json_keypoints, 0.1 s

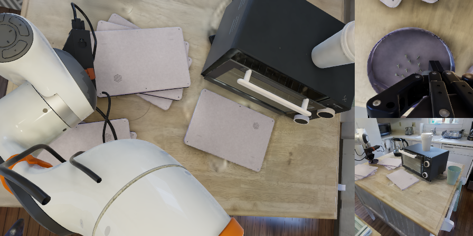R 591 328 18, 1 0 -100, -99 -13 -1, 2. Camera 454 202 735, 7 -26 -96, -3 -97 26
{"arm": {"points": [589.3, 327.8, 137.9, 601.5, 329.1, 18.0, 579.7, 326.2, 17.8]}}

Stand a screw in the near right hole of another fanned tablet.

{"arm": {"points": [583.6, 315.0, 183.7, 597.1, 307.5, 64.3, 577.2, 304.6, 63.9]}}
